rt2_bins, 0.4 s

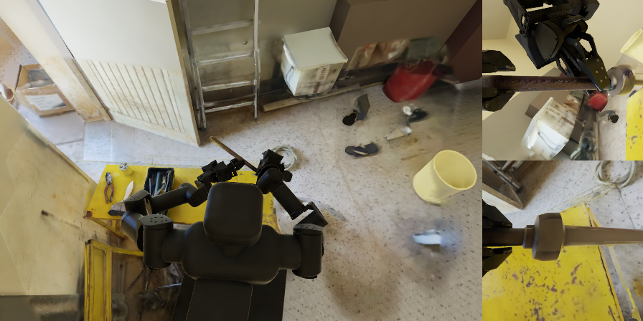R 503 -97 109, 28 31 -91, -94 30 -19, 22. L 501 -2 221, 62 -78 -3, 68 55 -49, 21. Camera -172 -31 1370, 51 2 -86, 6 -100 1

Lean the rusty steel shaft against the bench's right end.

0 129 109 141 161 121 130 255 120 96 143 161 125 132 255
